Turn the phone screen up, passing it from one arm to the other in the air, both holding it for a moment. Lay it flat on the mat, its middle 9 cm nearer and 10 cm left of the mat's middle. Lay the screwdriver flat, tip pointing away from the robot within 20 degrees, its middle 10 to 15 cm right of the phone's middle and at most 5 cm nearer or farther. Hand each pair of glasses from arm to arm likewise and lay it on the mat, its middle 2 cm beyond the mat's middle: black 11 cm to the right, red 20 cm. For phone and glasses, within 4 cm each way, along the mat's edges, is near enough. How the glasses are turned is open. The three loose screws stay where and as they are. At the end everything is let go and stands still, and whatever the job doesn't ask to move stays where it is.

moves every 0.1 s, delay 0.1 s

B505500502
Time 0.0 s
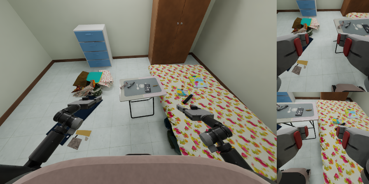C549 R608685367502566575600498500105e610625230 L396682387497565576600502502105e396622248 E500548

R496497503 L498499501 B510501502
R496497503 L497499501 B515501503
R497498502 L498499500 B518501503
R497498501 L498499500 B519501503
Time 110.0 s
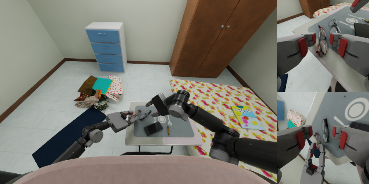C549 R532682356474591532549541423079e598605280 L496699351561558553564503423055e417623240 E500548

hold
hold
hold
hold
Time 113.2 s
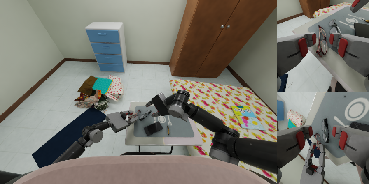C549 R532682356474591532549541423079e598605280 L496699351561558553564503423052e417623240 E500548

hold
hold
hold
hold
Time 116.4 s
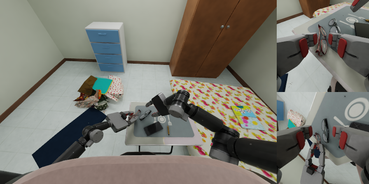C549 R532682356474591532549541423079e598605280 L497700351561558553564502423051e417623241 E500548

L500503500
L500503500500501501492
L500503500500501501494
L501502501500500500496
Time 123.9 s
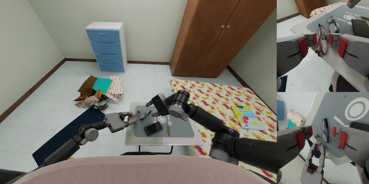C549 R532682356474591532549541423079e598605280 L494701349565558549559501419048e406623245 E500548

hold
hold
hold
hold
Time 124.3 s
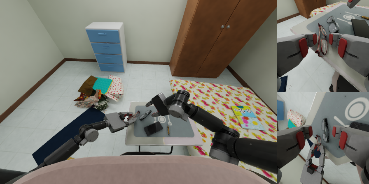C549 R532682356474591532549541423079e598605280 L494701349565558548558502419048e405623245 E500548

L500500500500501500492
L500500500500501500492
hold
hold
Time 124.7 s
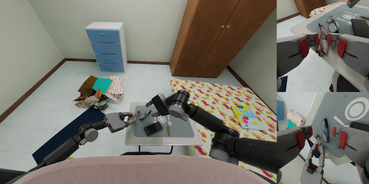C549 R532682356474591532549541423079e598605280 L494701349565558548558502418040e405623246 E500548

hold
hold
hold
hold
L500500500500500500494
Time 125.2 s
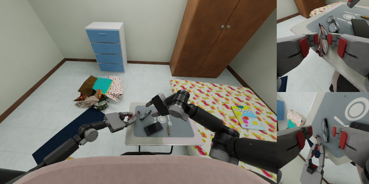C549 R532682356474591532549541423079e598605280 L494701349565558548558502419039e405623246 E500548

L501501500500500500494
hold
L501500501500500500492
L501501501
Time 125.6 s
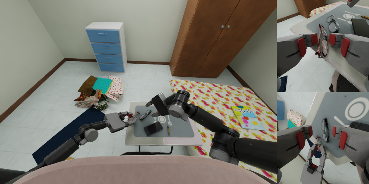C549 R532682356474591532549541423079e598605280 L494701349566559548558502418027e405623246 E500548

L501501501
L501499501
L501497500
L501490500
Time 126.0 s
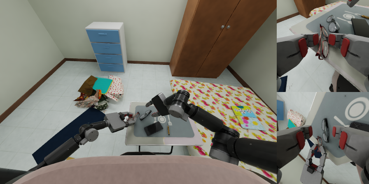C549 R532682356474591532549541423079e598605280 L494701349565559548558502418025e405623246 E500548

L500483500
L500479500
L500477500
L501482500
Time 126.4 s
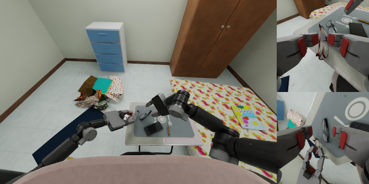C549 R532682356474591532549541423079e598605280 L494692350565559548557503418024e405623244 E500548

L501489500
L500495500
hold
hold
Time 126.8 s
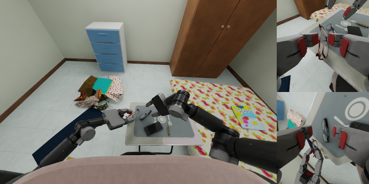C549 R532682356474591532549541423079e599605280 L494689350565559548558503418024e406623244 E500548

hold
B500495500
B500490500
B499485500
B499482500
B499480500
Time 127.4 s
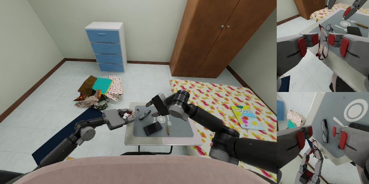C549 R532682356474591532549541423079e599605280 L494689350565559548558503418024e406623244 E500548

B500480500
B500480500
B500480500
B500481500
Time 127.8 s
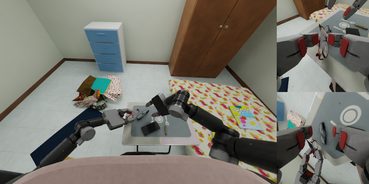C550 R527684354474591532549541423079e594607279 L489691348565559548558503418024e401625241 E500548

B500481500
B500481500
B500481500
B500480500
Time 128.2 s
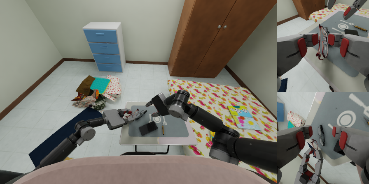C549 R530685354474591532549541423079e597608279 L492692348565559548558503418024e404626242 E500548

B500480500
B500480500
B500480500
B500481500
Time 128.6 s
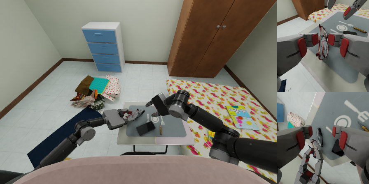C550 R528678354474591532549541423079e594601279 L489685349565559548557503418024e401619243 E500548

B500481499
B499481499
B499481500
B500480500
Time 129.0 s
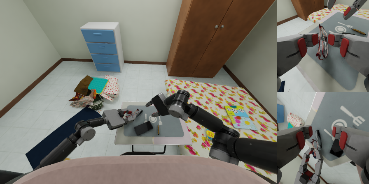C549 R526683356474591532549541423079e593606281 L488690350565559548558503419024e400624244 E500548

B500480500
B500480500
B500480500
B500481500
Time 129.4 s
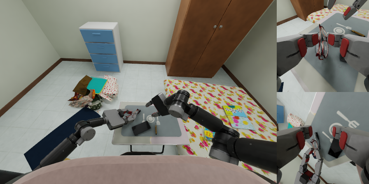C549 R527683357474591532550541424079e594606283 L489690351565559549559503419024e402624243 E500548

B500481500
B500481500
B500481499
B500480499
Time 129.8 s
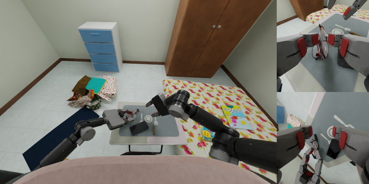C549 R529683354474591532548541423079e595607278 L491691349566559547557503418024e401625243 E500548

B500480500
B500480500
B500480500
B499481500
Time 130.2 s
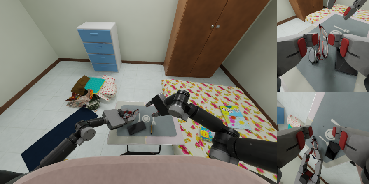C550 R527683354474591532549541423079e594606279 L489690348565559548558503418024e401624242 E500548

B499481500
B499481500
B500481500
B500480500
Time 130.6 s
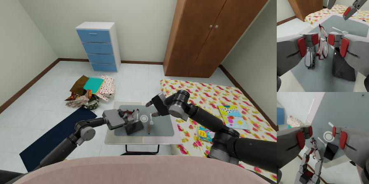C549 R532686359474591532550541423079e599609284 L494693352565559548558503419024e406627246 E500548

B500480499
B500480500
B500480500
B500481499
